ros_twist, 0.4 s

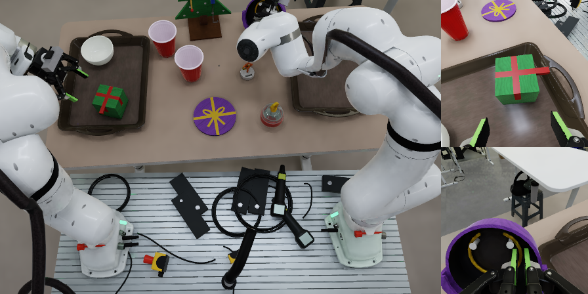R 674 -213 97, 77 -39 -50, -46 -89 -1, 12. L 421 453 97, -19 -64 -75, -96 29 0, 88. Camera -223 25 1105, 38 -1 -93, -6 -100 -1

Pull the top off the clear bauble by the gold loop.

right_twist: {linear: {x: -0.075, y: 0.037, z: 0.044}, angular: {x: -0.05, y: 0.04, z: 0.02}}
right_gripper: {position: 0.013}
left_twist: {linear: {x: 0.000, y: 0.000, z: 0.000}, angular: {x: 0.00, y: 0.00, z: 0.00}}
left_gripper: {position: 0.088}
